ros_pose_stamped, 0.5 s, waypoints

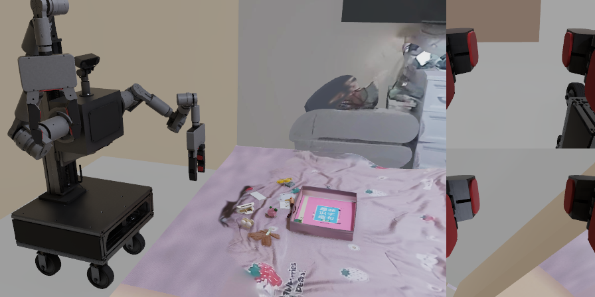R 327 -523 365, 2 -2 -100, 69 72 0, 106. L 464 425 -151, 2 -1 -100, -2 -100 1, 106. Base. Head 0 21. Camera 1380 -1723 859, -31 89 -34, 94 33 0
right_pose: {position: {x: 0.3267, y: -0.5231, z: 0.3645}, orientation: {x: 0.373, y: 0.928, z: -0.003, w: 0.014}}
right_gripper: {position: 0.1060}
left_pose: {position: {x: 0.4643, y: 0.4254, z: -0.1507}, orientation: {x: 1.000, y: -0.011, z: 0.008, w: 0.006}}
left_gripper: {position: 0.1060}
base: {forward: 0.0000, left: 0.0000, turn_left: 0.000}
head: {pan: 0.000, tilt: 0.363}

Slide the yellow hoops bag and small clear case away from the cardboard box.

right_pose: {position: {x: 0.3283, y: -0.5216, z: 0.3649}, orientation: {x: 0.372, y: 0.928, z: -0.001, w: -0.001}}
left_pose: {position: {x: 0.4647, y: 0.4251, z: -0.1574}, orientation: {x: 1.000, y: -0.012, z: 0.009, w: 0.007}}
